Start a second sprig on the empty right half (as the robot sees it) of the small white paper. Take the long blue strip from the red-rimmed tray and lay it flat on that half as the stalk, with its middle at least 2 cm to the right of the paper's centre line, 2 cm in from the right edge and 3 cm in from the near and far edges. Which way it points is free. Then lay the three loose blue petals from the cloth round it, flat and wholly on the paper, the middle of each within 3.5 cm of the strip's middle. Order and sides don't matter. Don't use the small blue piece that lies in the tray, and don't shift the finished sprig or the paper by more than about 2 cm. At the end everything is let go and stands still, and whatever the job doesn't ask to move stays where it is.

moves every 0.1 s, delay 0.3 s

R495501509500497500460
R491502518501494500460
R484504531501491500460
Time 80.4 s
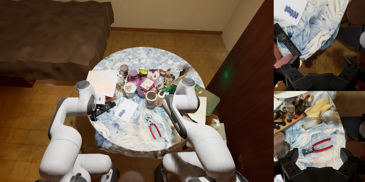C556 R569735368498600497504497400085e575649252 L436737364500600496504496400085e439649248

R478507541500488500460
R477509543499488500467
R475511547498488500477
R475512549497488500492
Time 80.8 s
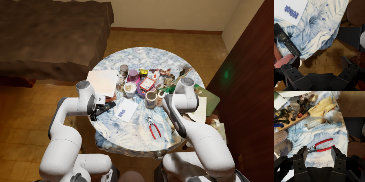C556 R567734373499600500509500400040e575647256 L436737364500600496504496400085e439649248

R475512551498488500500
R479510543498491500500
R479510543498491500500
R478509544498490500500
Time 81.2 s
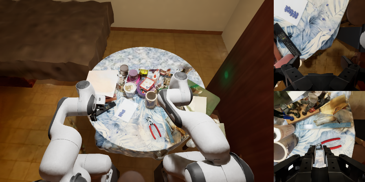C556 R561736385499600500520500402017e575644268 L436737364500600496504496400085e439649248

R476509547499489500500
R479508541499491500500
R479510542499490500500
R478510544499490500500
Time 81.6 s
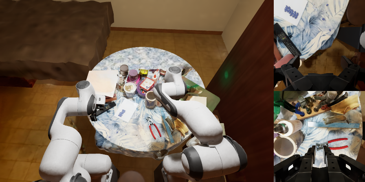C556 R555737396500600500528500404017e573642281 L436737364500600496504496400085e439649248

R477510548499489500500
R480509541499491500500
R480510543499490499500
R479511545500490499500
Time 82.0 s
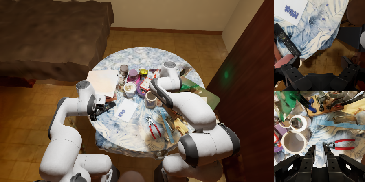C556 R550738406499600500535500406017e571642293 L436737364500600496504496400085e439649248

R478511548500489499500
R482510542500490499500
R482514543500490498500
R482517544499489498500
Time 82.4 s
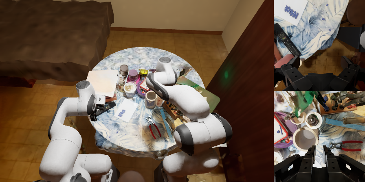C556 R544739417498600500543501410017e569643304 L436737364500600496504496400085e439649248

R480520547499488498500
R483518540499490498500
R484524539499490497500
R485529538499490497500
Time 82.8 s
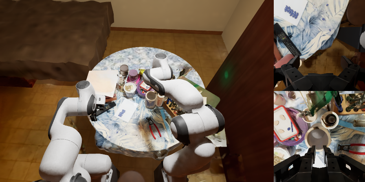C556 R538742428498600501550502414017e567647315 L436737364500600496504496400085e439649248

R484532539499489497500
R486528534499490498500
R487533533500490498500
R488537532500490498500
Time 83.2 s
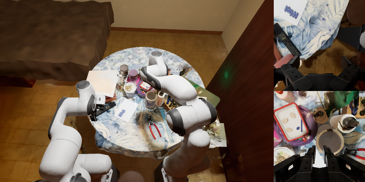C556 R533748437498600500557501418017e565652325 L436737364500600496504496400085e439649248

R488541531501489498500
R490537527501490498500
R491536524501491498500
R493532520500492498500
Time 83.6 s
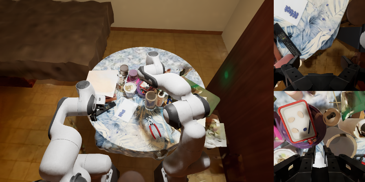C556 R530756444499600499564500423017e563658334 L436737364500600496504496400085e439649248

R495527518501492499500
R496524516501493499500
R497518513501494499500
R498516510501496498500
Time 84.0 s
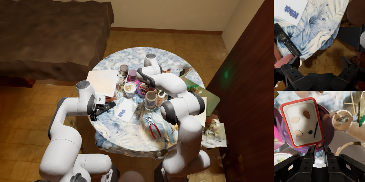C556 R528765449499600499569500427017e561663340 L436737364500600496504496400085e439649248

R499515509501497498500
R499515508501497498500
R499515507501497498500
R499514507501498498500
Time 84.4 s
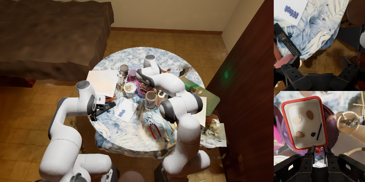C556 R527769450499600499570500429017e561665343 L436737364500600496504496400085e439649248

R499514507
R499514507
R500512507
R500510507
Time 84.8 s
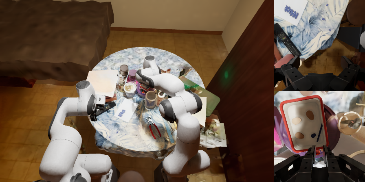C556 R527772450499600499571500429017e561666344 L436737364500600496504496400085e439649248

R500508506
R500507506
R500506506
R500506506
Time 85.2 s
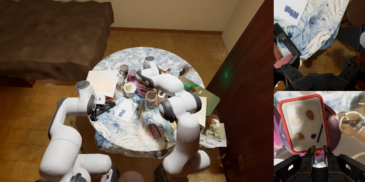C556 R527773451499600499571500429017e560667344 L436737364500600496504496400085e439649248

R499506505
R499505504
R500503503
R501501502
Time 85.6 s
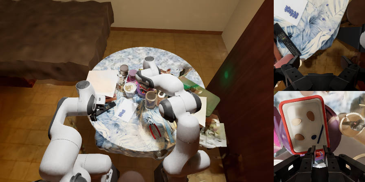C556 R527774451500600500572500430017e560668345 L436737364500600496504496400085e439649248

hold
R501498500
R501498499
R502499498
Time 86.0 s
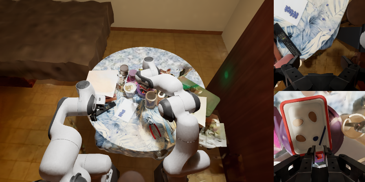C556 R526775452500600500572500431017e560669346 L436737364500600496504496400085e439649248

R502499498
R501499498
R501499498
R500499498
R500499498
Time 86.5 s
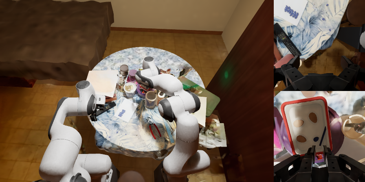C556 R527775453500600500572500430017e560669346 L436737364500600496504496400085e439649248

R500505499500492500500
R500510500500485500500
R500513500500486500500
R499516500500490501500
R498516500500495501500
R498515501500496501500
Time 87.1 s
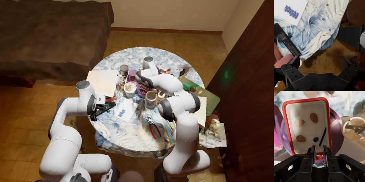C556 R527776453501600500577499437017e560669346 L436737364500600496504496400085e439649248

R498512500500497501500
R498510500500497502500
R498508499
R499507499
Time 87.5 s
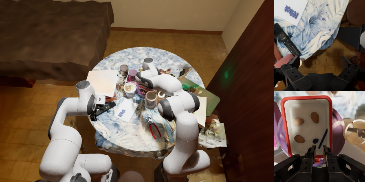C556 R527779452502600499579498439017e560670347 L436737364500600496504496400085e439649248

R499507498
R499507498
R499507499
R499507499
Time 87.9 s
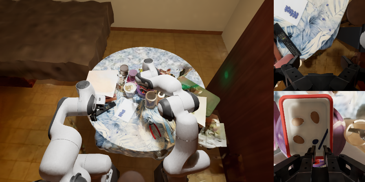C556 R527780452502600499580498440017e560671348 L436737364500600496504496400085e439649248

R499507500
R499507500
R499507500
R499507500
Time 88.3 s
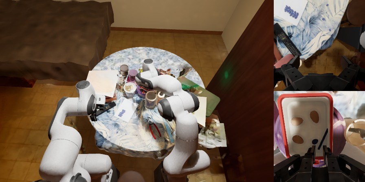C556 R527781452501600499580498440017e560671348 L436737364500600496504496400085e439649248

R499507500
R499506500
R499505499
R499505499
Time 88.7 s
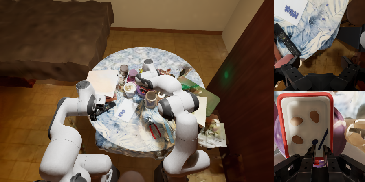C556 R527781452501600499580499440017e560671348 L436737364500600496504496400085e439649248

R500505498
R500505498
R500504498
R501504498
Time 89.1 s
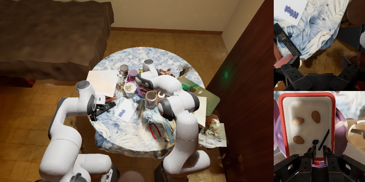C556 R527782453500600500581500441017e560671348 L436737364500600496504496400085e439649248

R501503497
R501502498
R501502498
R501502498
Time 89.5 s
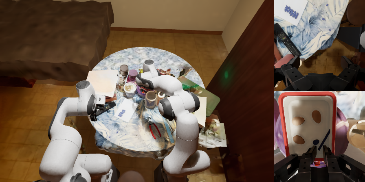C556 R527782453499600500581501441017e561671348 L436737364500600496504496400085e439649248

R501502498
R501502498
R501502498
R501502498
R501502498
R501502498
R501502498
R501501498
R501500498
R501500498499501499485
R501501498499501499485
R501501498499501499487
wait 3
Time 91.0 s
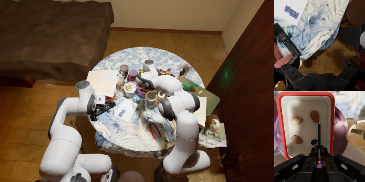C556 R527782452500600500581500441004e561671348 L436737364500600496504496400085e439649248

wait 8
R499493499
R499485499
R498469497
R496452494
R486438479500497500496
R476429466500493500496
R479440468500493500496
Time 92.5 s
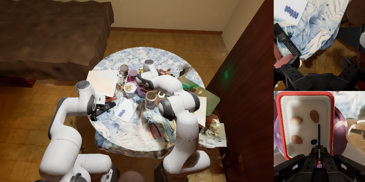C556 R527781452500600499581500441004e561669347 L436737364500600496504496400085e439649248

R479457460500491500496
R480472458500490499496
R479483454500488499496
R482486462500490499496
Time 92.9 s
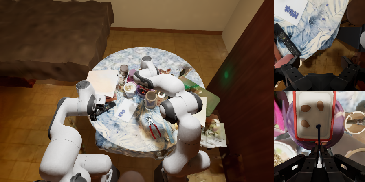C556 R520767446499600500585501447004e561663341 L436737364500600496504496400085e439649248

R480485463502490500496
R480484463502489500496
R478483460503487500496
R482483467503490500496
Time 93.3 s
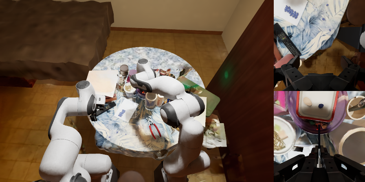C556 R514767434500600497590499457004e560658335 L436737364500600496504496400085e439649248

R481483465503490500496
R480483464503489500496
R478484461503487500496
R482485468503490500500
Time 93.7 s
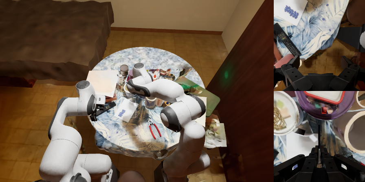C556 R507766424500600497595499467004e559655329 L436737364500600496504496400085e439649248

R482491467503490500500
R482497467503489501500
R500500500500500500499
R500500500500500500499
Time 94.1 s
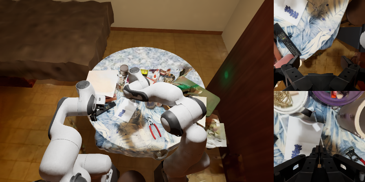C556 R500766414500600497598499479001e558653325 L436737364500600496504496400085e439649248

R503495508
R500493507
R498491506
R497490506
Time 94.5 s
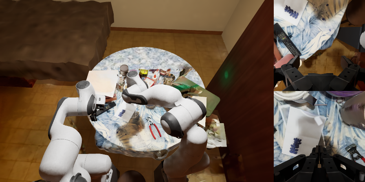C556 R499769410501600497598499482001e558652324 L436737364500600496504496400085e439649248

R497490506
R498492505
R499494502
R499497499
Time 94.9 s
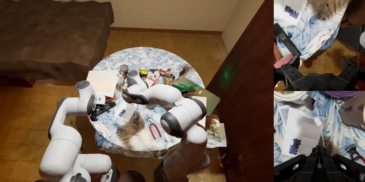C556 R499769411500600497598499482001e558652324 L436737364500600496504496400085e439649248

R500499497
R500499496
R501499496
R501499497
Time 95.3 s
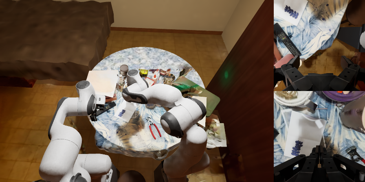C556 R498767412500600499598500482001e558652324 L436737364500600496504496400085e439649248

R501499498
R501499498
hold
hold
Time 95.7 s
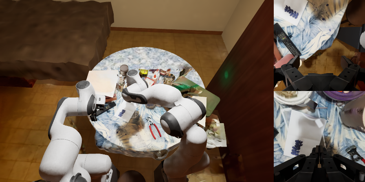C556 R498768412500600498598499482001e557652324 L436737364500600496504496400085e439649248

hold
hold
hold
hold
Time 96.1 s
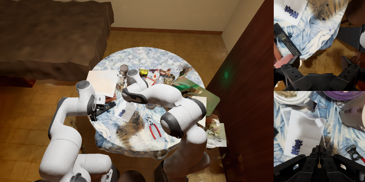C556 R499767412500600498598499482001e557652324 L436737364500600496504496400085e439649248

R501507502506500499540
R502513506513500498540
R504524511521500497540
R506532513526499496540
R506538512528499496531
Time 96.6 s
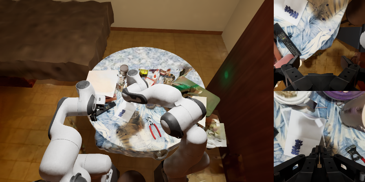C556 R498768412500600500598500482017e557652323 L436737364500600496504496400085e439649248

R505541512528499496518
R503542515528498497505
R500545518527498498500
R497544520525497499500
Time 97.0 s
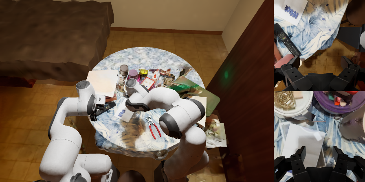C556 R502776417507596528598498481061e555653323 L436737364500600496504496400085e439649248

R494536516517497500500
R493536521518497499500
R491533528521496498500
R492533532524497498500
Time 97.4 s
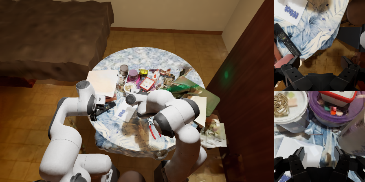C556 R505786421511585552598499480061e548656326 L436737364500600496504496400085e439649248

R492530526518497498500
R491529524516497498500
R491525523515497498500
R493521521515497498500
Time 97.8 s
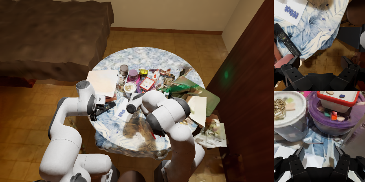C556 R506792427513572569598500481061e540661328 L436737364500600496504496400085e439649248

R494520518512497499500
R493519515510497499500
R493518513508497499500
R493516511506497500500
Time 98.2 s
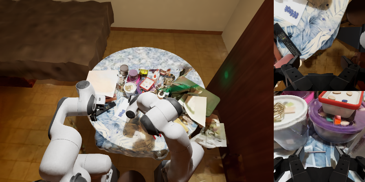C556 R506796433515560579598500481061e534667331 L436737364500600496504496400085e439649248

R492517510504497500500
R492517510502497501500
R492516508501497501500
R493516507500497501500
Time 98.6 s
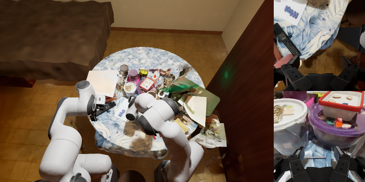C556 R507797436516554583598500481061e532669332 L436737364500600496504496400085e439649248

R494516506500497501500
R495516505500497501500
R496515504500497501500
R496515504500497501500
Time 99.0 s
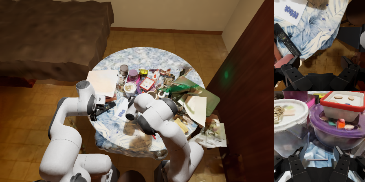C556 R506798437516553583598500481061e531671333 L436737364500600496504496400085e439649248

R496515504500497501500
R496514503499497501500
R497514503
R497511502
